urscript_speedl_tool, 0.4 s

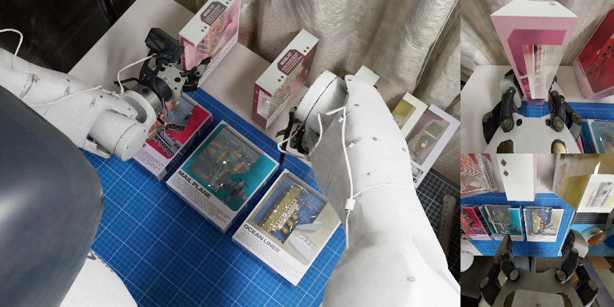R 159 903 301, 5 100 7, 80 0 -60, 105. L -70 988 562, 59 22 78, 80 0 -60, 41. Camera 1092, 0 94 33, 100 0 0

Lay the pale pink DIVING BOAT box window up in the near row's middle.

speedl(in_tool([0.000, 0.000, 0.000, 0.00, 0.00, 0.00]), a=5) # right
rq_move(32) # right
speedl(in_tool([0.096, 0.067, -0.191, -0.39, -0.57, -0.09]), a=5) # left
rq_move(183) # left
